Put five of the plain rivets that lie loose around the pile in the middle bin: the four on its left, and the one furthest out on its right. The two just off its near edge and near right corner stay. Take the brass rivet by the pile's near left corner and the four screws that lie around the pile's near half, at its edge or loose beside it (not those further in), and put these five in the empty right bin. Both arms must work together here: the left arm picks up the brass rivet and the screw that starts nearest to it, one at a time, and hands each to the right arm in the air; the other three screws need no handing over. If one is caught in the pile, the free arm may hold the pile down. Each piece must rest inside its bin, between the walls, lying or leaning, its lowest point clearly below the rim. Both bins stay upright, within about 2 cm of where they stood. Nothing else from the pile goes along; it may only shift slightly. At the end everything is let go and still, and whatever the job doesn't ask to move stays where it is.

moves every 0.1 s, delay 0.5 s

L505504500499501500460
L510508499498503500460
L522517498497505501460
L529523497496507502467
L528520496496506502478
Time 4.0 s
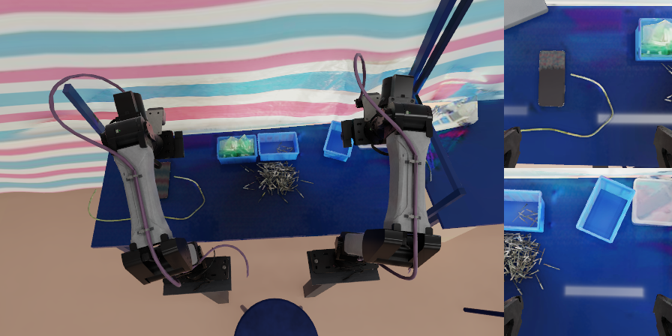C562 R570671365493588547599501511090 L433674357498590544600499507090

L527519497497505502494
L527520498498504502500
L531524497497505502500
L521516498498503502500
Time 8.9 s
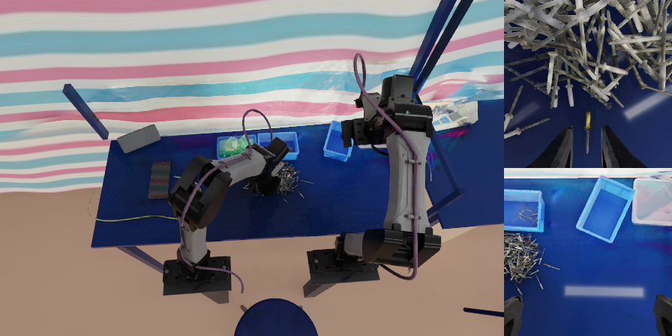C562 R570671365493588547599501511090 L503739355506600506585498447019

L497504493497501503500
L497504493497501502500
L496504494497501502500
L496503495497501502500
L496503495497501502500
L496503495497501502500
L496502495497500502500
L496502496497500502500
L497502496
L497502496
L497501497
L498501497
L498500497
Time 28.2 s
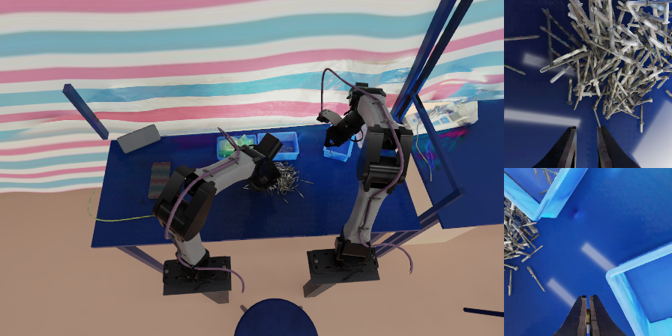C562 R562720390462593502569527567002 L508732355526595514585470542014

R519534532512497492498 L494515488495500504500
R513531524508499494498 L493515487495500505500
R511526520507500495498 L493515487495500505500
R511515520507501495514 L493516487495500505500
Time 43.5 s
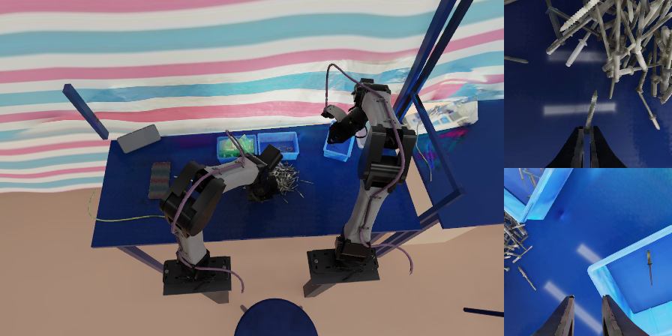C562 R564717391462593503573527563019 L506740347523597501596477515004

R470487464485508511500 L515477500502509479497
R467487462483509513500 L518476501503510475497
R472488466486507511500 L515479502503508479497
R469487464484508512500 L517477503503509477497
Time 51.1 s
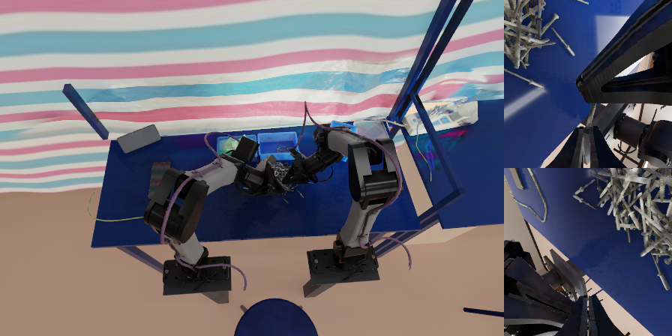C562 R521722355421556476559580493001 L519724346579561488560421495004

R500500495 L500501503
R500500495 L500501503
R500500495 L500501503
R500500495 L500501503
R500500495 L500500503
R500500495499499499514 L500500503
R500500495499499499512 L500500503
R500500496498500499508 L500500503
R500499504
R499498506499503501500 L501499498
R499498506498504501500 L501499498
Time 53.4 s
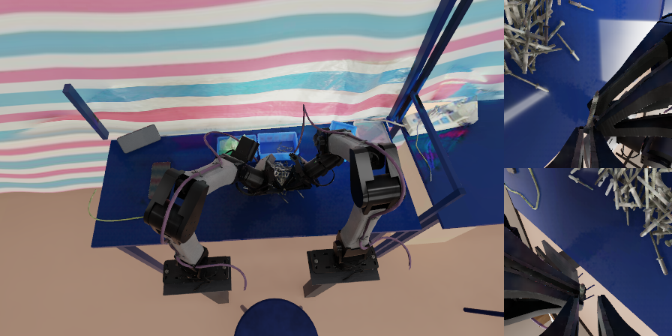C562 R522721350424559473561579499007 L519724347578562490562422495004

R498499510498505501500 L501499496
R498499510498505501500 L501499497
R498499510498505501500 L501499496
R498499510498505501500 L501499496
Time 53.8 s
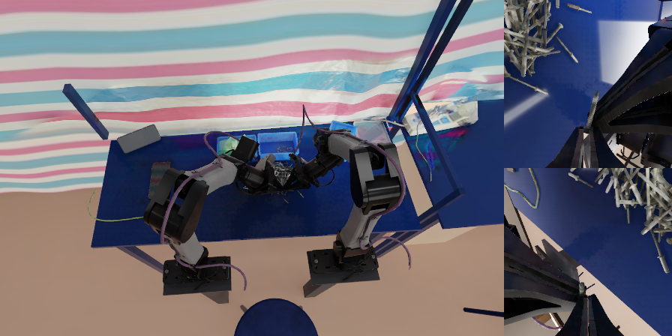C562 R522721349424558473561579498000 L519724347578562491562422494004

R498499511498505501500 L501499496
R498499510499505502500 L501499496
R497499510500504502500 L501499496
R497499510500503502500 L501499496
R497499509500503502500 L501499497
R498499510500503502500 L501499497
R498499510500503502500 L501499497
R498499510500503502500 L501499497
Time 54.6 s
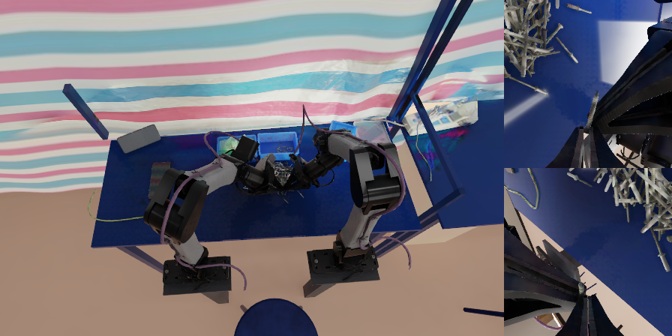C562 R522721349424559473562579496000 L519724347578562491562421494004

R497499510500503502500 L501499497
R497499510500503502500 L501499497
R497499509500503502500 L501499498
R497499509501503502500 L501499498
R497499509501502502500 L501499499
R498499509501502502500
R498499509501502502500
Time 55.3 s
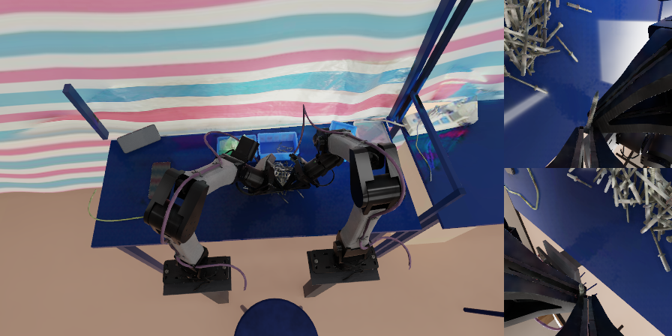C562 R522721349424559473562579496000 L519724347578562490562421494004

R498499509501502502500
R497499509501502502500
R497499509501502502500
R497499509501502502500
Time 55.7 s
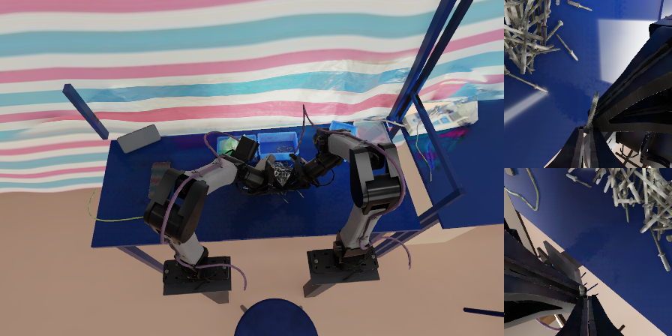C562 R522721349424558473562578495000 L519724347578562490562421495004

R498499509501502502500
R498499509501502502500
R498499508501502502500
R497500507
R498500507
R500498508
R503496509
R504494510
R506494511502501502500
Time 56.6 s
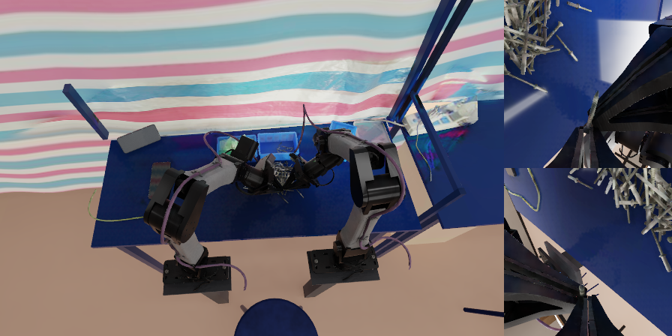C562 R522721350423558473562578494000 L519724347578562490561421495004

R504496508
R504498507500500502520 L499502501
R503498507499500501520 L498503502
R504498507499500501514 L499503502
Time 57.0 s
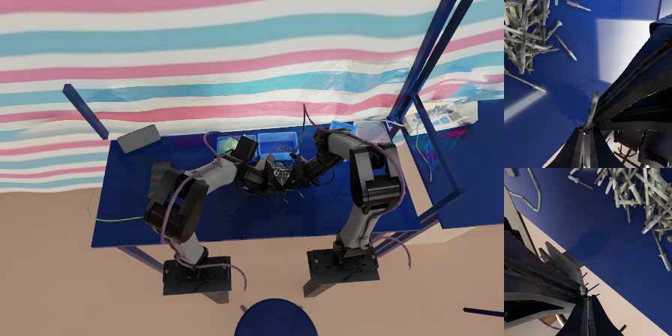C562 R522720350423558473562578494000 L519724347579561489561421495004

R503498504 L499503502
R502499501 L498503502
L498503502
L498503502
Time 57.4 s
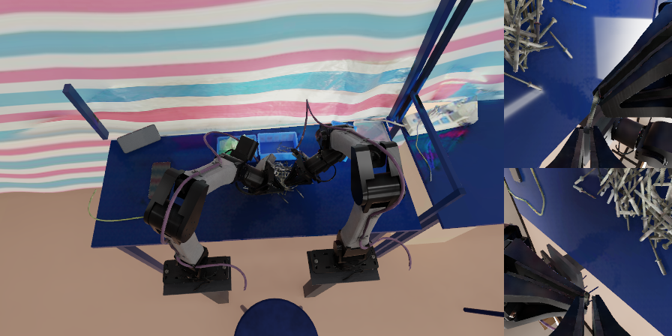C562 R523719353423558475561579496012 L519723347579560488560420495004

L499503502
L499503502
L499503502
L499503502
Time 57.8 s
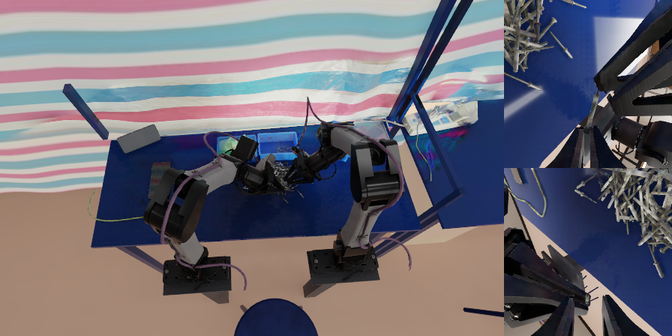C562 R523719354422558475561579496019 L519723347579560488560420495004

L498503502
L499503502
L499503502
L499503501
L499503501
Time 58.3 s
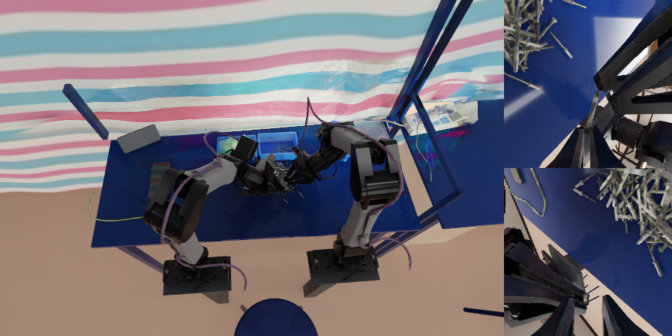C562 R524719354422558474561579495019 L519723347579560488560420495004

L499503501
L499503501
L499503501
L499502501
L499502501
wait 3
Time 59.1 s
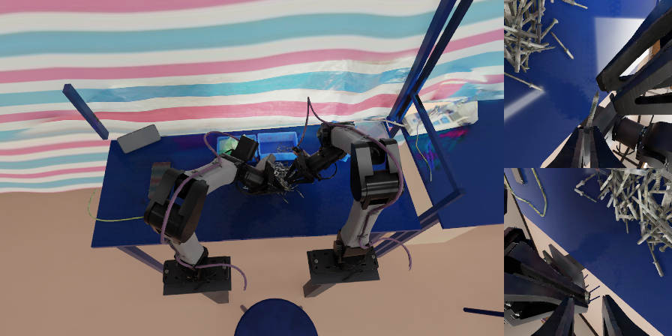C562 R524719354422557474560580495019 L519723347579560489560420495004

R498502499
R495504499
R495504499
R494505498
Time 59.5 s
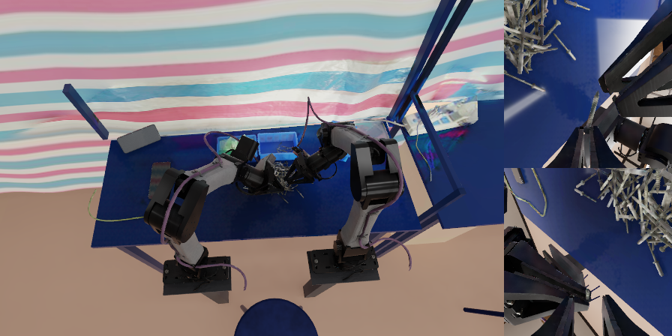C562 R524719354422557474560580495019 L519724347578561489561421495004

R493507496
R492508495
R492508494
R494506496
R496504496
R497503496499500500481
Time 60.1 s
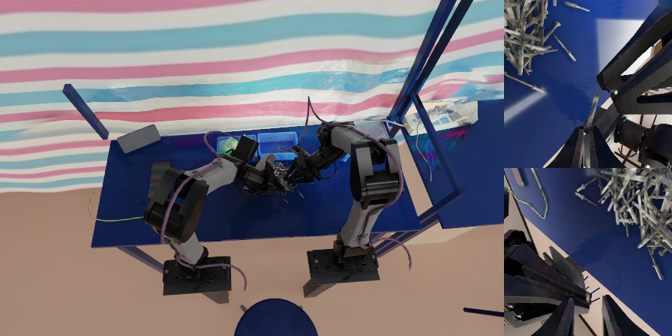C562 R523719355422557476560580495019 L519724347578561489561421494004

R497503496499500500481
R497503496499500500494
R497503495
R497503495
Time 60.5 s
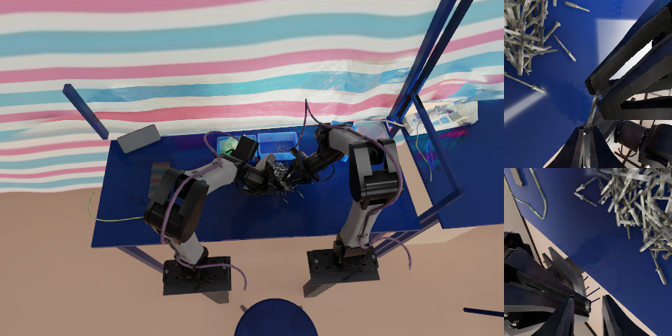C562 R522720355422557475560580495019 L519724347578561489561421494004

R497503495
R497503496
R497503496
R497502496
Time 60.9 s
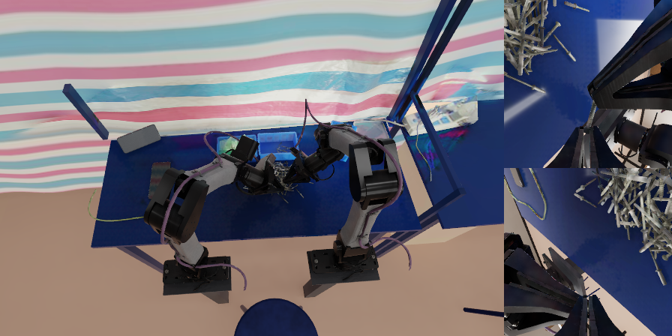C562 R522720355422557476560580495001 L519724347578561490561421494004

R497502496
R497502497
R498501497
R498501497
R498501497
R498501497
R498501497
R498501497
R498501497
R498501498 L501498501
R499500498 L501498502
L501498502
L501498502
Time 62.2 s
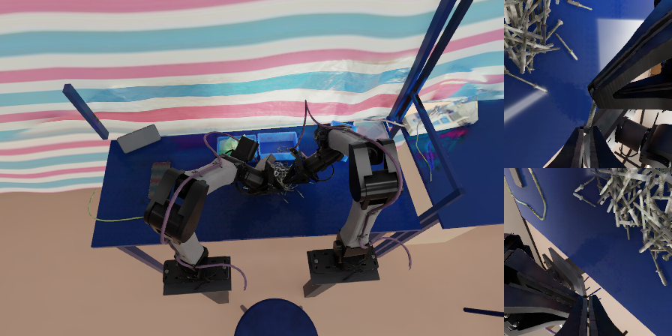C562 R522721354422557475560580494001 L519724347578561489561421495004

L502497502
L502497502
L502497502
L502497503
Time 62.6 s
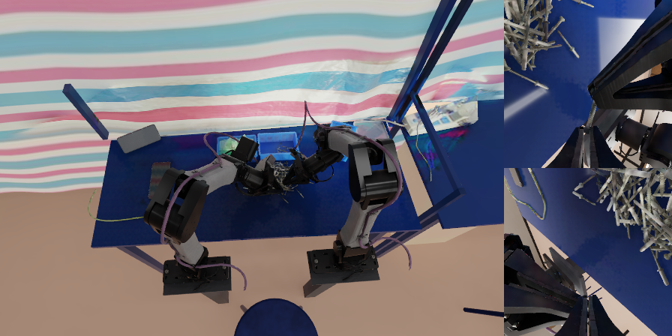C562 R521721354422557475560580493001 L519725346578562489562422496004

L502497503
L502497503
L502497503
L502497503
L502497503
R500499500501499500514 L502497503
R500499500501499500511 L502497503
R500499500501500500508 L502497503
R502499502
R503499503
R503499504 L499500498
R502500504 L499500498
R501501503 L499500498
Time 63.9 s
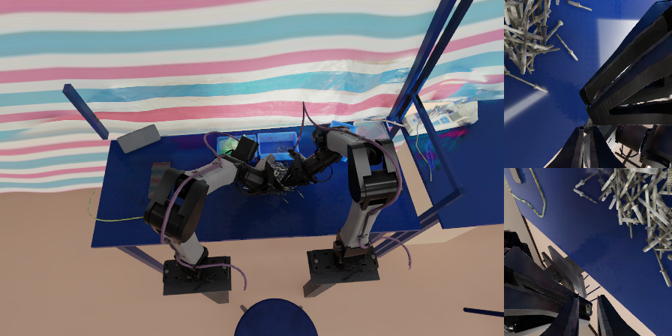C562 R520721353422557474560580495012 L519724347578561490561421494004

R500502503 L500500498
R499502503 L500500498
R499501503 L500500498
R500500503
R501500503
R501499503
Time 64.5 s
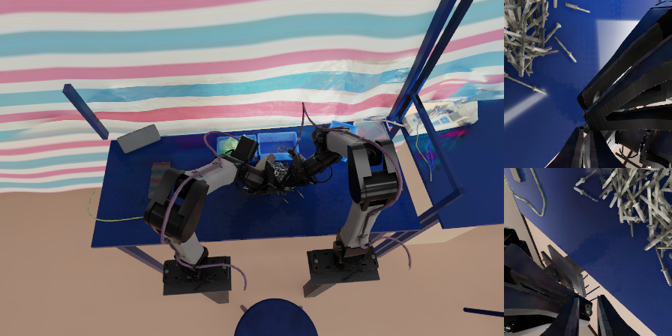C562 R520721353422557474560580495012 L519724347579561490561421494004

R501499503
R501499503
R501499503
R501499503
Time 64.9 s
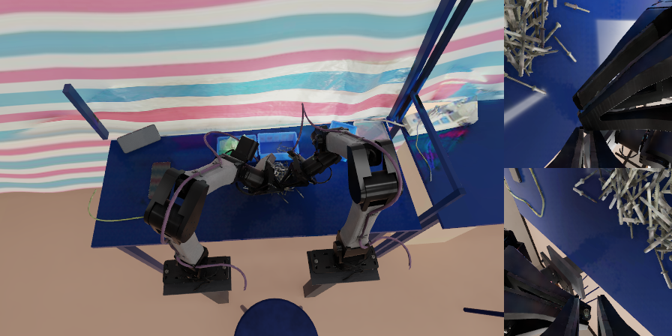C562 R520722353422557474560580496012 L519724347579561490561421494003

R501499503
R501500503
R501500503
R500500502
R500500502
R500500502
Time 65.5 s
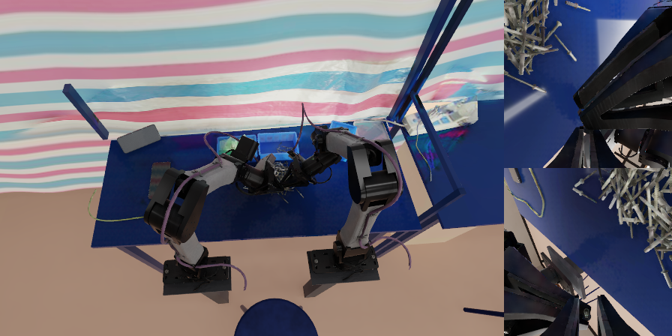C562 R520722353422557474560580495012 L519724347578561490561421495003

R501499502
R501499502
hold
hold
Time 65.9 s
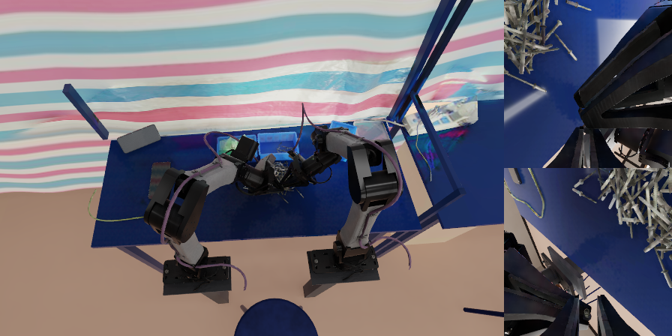C562 R520722353422557475560580494012 L519724347578561489561421495003

R500500501500500500488
R500500501500500500488
hold
hold
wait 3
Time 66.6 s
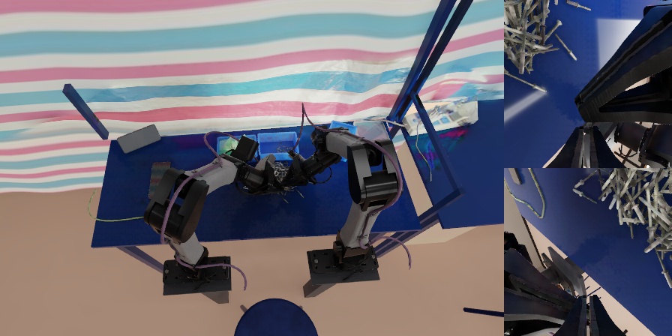C562 R520722353422557475560580494001 L519724347578561489561421495003

hold
hold
hold
L500500500500500500514
L500500500500500500511
L500500500500500500508
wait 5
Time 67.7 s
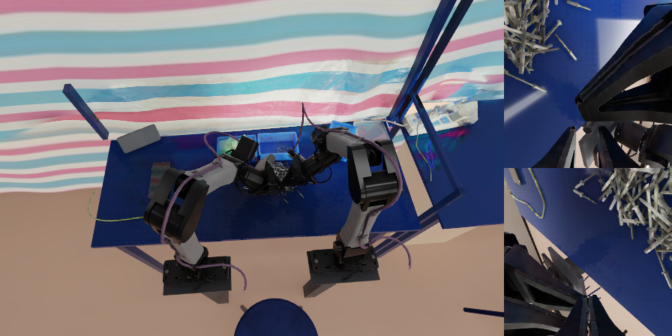C562 R520722353422557475560580494001 L519724347578561489561421495014

R505497502 L495496501
R510493503 L490492502
R522490510500501497499 L482490504502502501500
R532490514500502494499 L474488506503504502500
R526495509499501494499 L478491503503504502500
R527502509498502490499 L484494499505509503500
R529507511496503486499 L489499494506513504500
R532508517497505484499 L489501496507514505500
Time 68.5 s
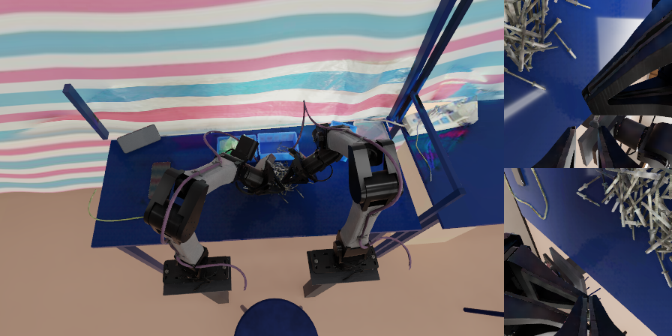C562 R521720355421557476560580495001 L518723347578561488561421495014

R536509522498507482499 L488505498508515506500
R538510522497508481499 L485509498508515508500
R536510521497507482499 L485510498508515509500
R538510522497508482499 L484511499508515510500
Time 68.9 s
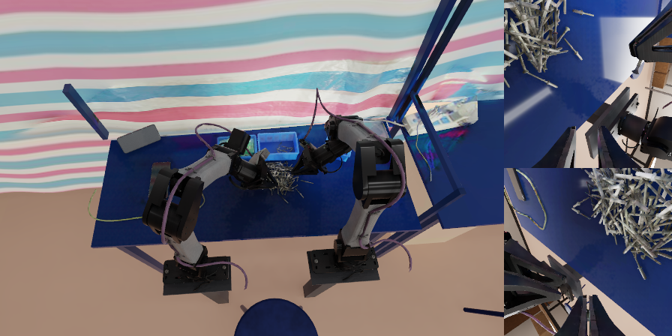C562 R529716361424562481564577495001 L513720350577563488562422490014

R539511522496509481499 L483512500509516510500
R537510521496509482499 L483512499508515510500
R538510523497509481499 L483513499508515510500
R540510523497509481499 L483512500508516510500
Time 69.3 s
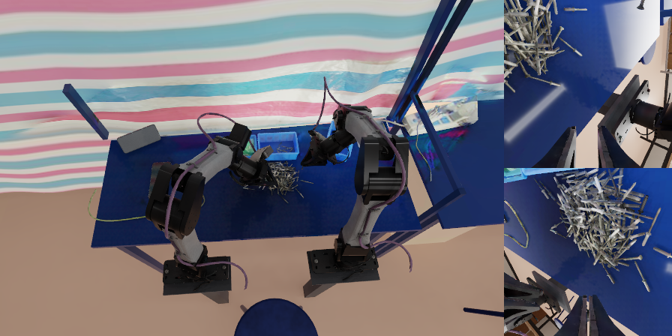C562 R538717370433573488574566492001 L512719351573566483561425474014

R539510522497509481499 L483512500508515510500
R540511523497510481499 L483512500508516510500
R541511523497510481499 L483512499508516510500
R539510523498510482499 L484511499507516510500
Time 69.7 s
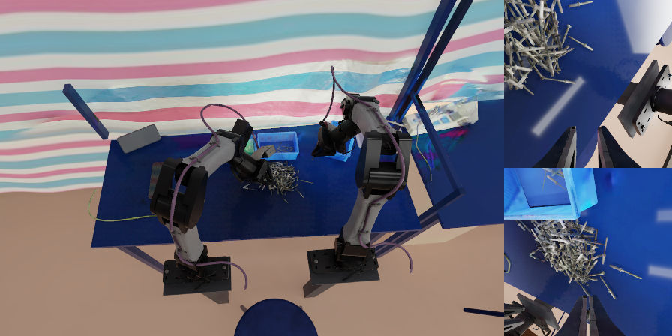C562 R548717379445583494583554487001 L510720352566572479561432458014

R541513523498511480499 L483512499508518511500
R542515523498512478499 L483512499509519511500
R534515518498510482499 L484511498507516510500
R527527514498507487499 L485511497507517510500
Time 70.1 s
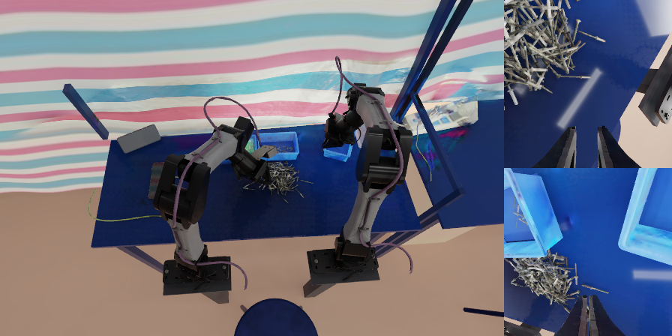C562 R558718388459591499590540480001 L508722354558578478558441444014

R521538511499505491499 L486512497508518511500
R517537510499504493499 L487511497507516510500
R513540506499503495499 L486511498508517511500
R509540504500502496499 L485511499509519512500
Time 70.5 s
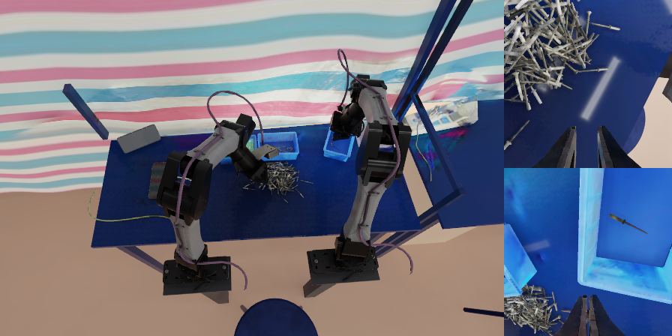C562 R568720396475597503593525473001 L505723356550584478552451430014

R507537502500502497499 L485512500510522513500
R507533502500502497499 L484512500511523513500
R507523504501502497514 L482515501511524514500
R507516503501502497514 L480517502512524514500
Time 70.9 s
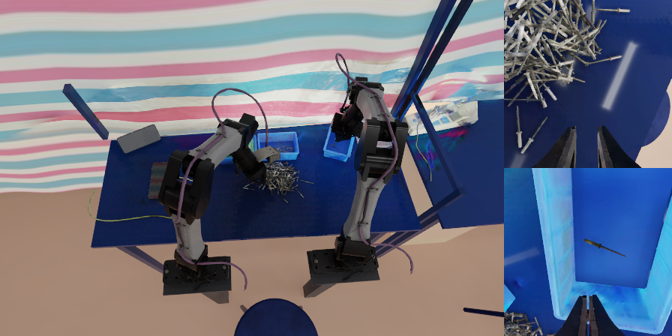C562 R572727399482598502593518469001 L503725357541589479544461419014

R507506501500502497510 L481519502512524514500
R507500499499502497500 L482521502512524514500
R507486498498502498500 L483521500512524514500
R508472499499502498500 L484519500512523513500
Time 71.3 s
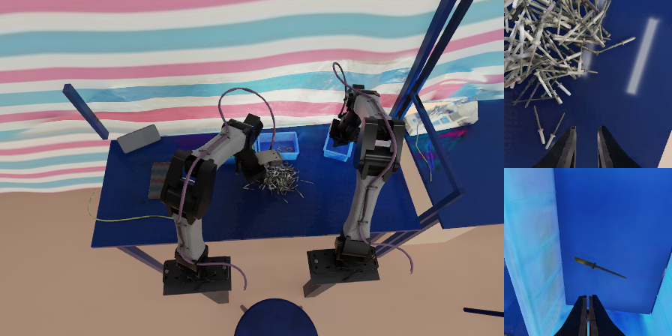C562 R572735399483598502594517469002 L501727358530594483530474408014

R508471500500502497500 L486515500510518511500
R508470497499502498500 L488511501509515509500
R507470494499502498500 L490508501508512508500
R508468495500502498500 L490506500507511507500
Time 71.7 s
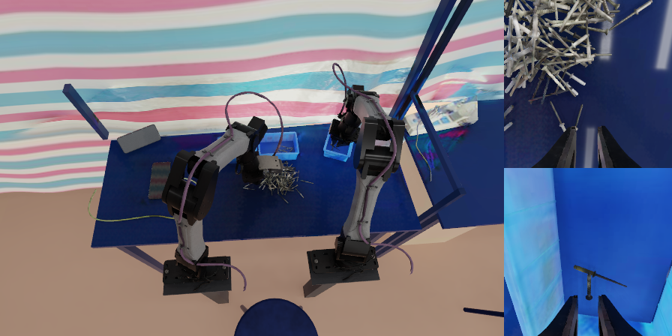C562 R572735400483599503594517469013 L498730360517598490511488401014

R507471496500502497500 L491505499506510506500
R506477495 L491503499505507505500
R506479496 L492504499505506505500
R506481496 L492506498504505504500
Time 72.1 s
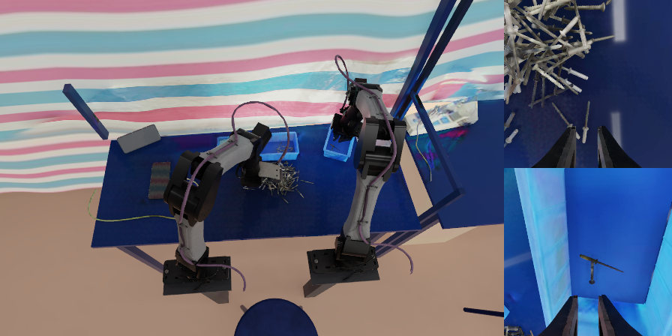C562 R573729401483599502593517469013 L497735360508600496494496400014

R506480498502501497500 L493507498503504504500
R507483499502501497500 L493505498503503504500
R507487499502501497500 L494506498502502504500
R507489499502501497500 L493509496501502504500
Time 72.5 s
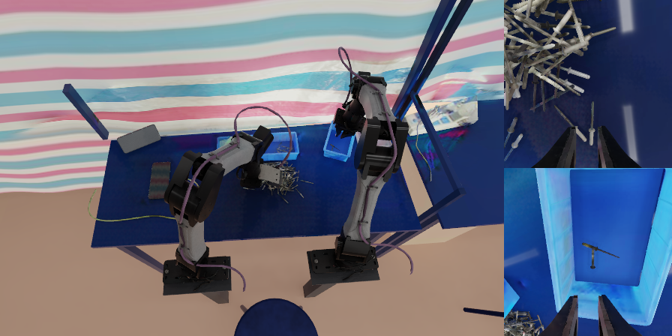C562 R573722401483599501593517468013 L496737361505600500486500401014

R507490500502501497500 L493511496500501504500
R507490500502501497500 L492512495500501504500
R507490501503501497500 L492510495500501504500
R507491501503502497500 L491510494499501505500
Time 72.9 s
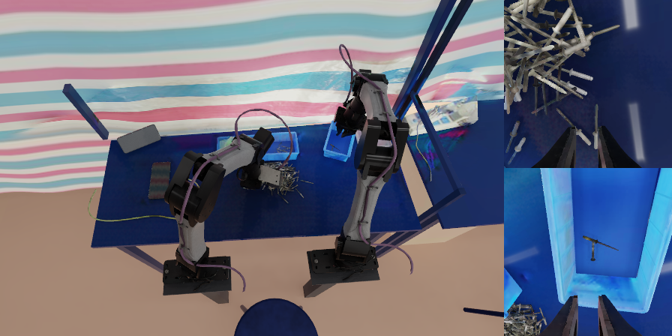C562 R573720400483599501593516468013 L496738362504600502484503401014

R507492501503502497500 L492508494499501505500
R507492501503501497500 L492508494499501505500
R507492501503501497500 L492508494499501504500
R507492501503501497500 L491508494499501504500
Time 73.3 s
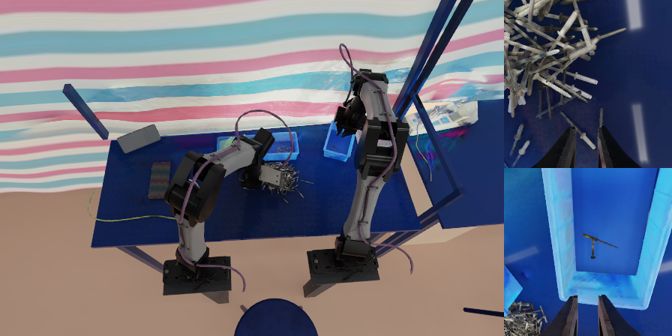C562 R573719400483599500593516468013 L497739362505600504483505402014

R507492501503501497500 L491508494498501504500
R507492501503501497500 L491508493498501505500
R507492501503502497500 L491508493498501505500
R507492501503502497500 L491508493498501505500
R507492501503501497500 L491508493498501505500
R507492501503501497500 L491508493498501505500
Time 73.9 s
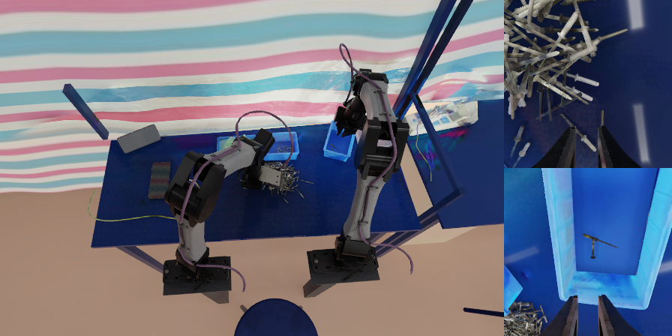C562 R573719400483599500593516468013 L497739362505600505483506402014

R507492501503501497500 L491507493498501504500
R507491501503501497500 L493505495498500503500
R507492501503501497500 L496502497
R507492501503501497500 L497501498
R507492501503501497500 L498500498
R507492501503501497500 L498500498
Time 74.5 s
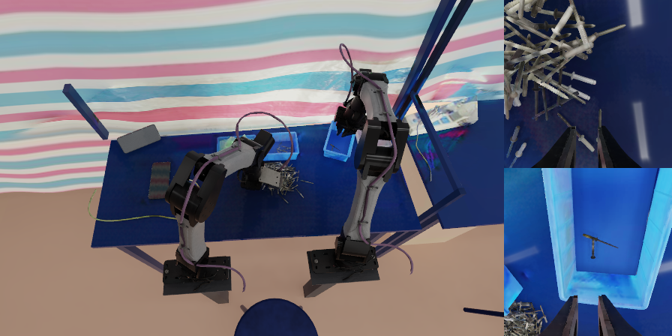C562 R573719400483599500593516468013 L496740362503600504482505402014

R507492501503501497500 L498501498
R506492501502501498500 L498500498
R504495500 L498500498
R502499500 L498500498
L498500498
L498500498
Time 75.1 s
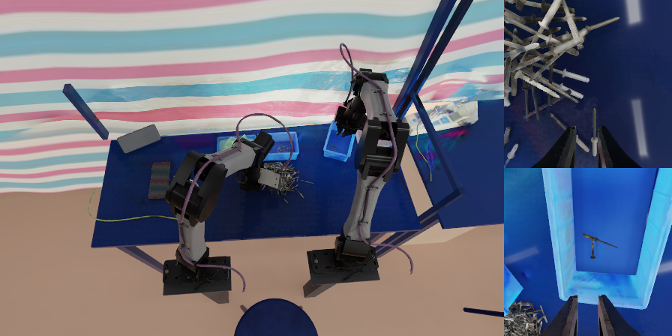C562 R573719400483599501593516468013 L495741361502600504482504402014

L498500498
L498500499
hold
hold
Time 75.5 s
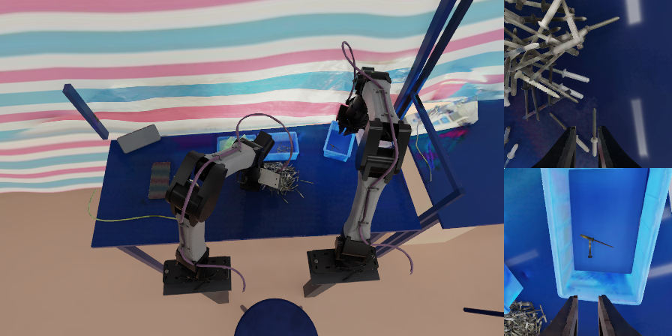C562 R574717400484599502593516467013 L495741361502600503482504402014

hold
hold
L498501501
L497503501500499500500
L496504501499498501500
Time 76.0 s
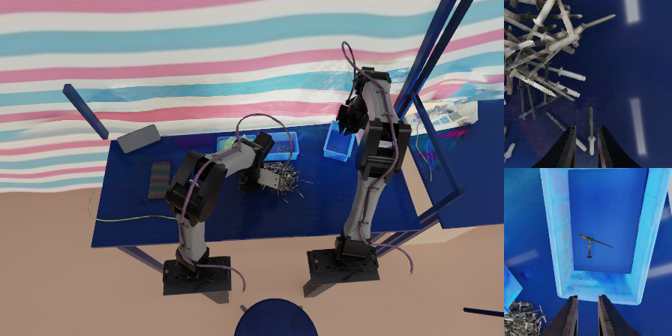C562 R575717400484599503593516467013 L495741361501600503482503402014

L495505501
L495507500
L495507500498498501500
L496508500
L496508500498498501500
L497507500
L497507500499499501500
L497508500498499501500
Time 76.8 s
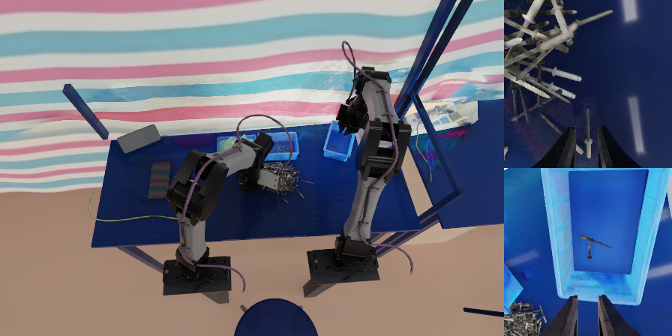C562 R575717400484599503593516467013 L494742360500600501482501402014

L497508500
L500500500500500500500
hold
L500499500
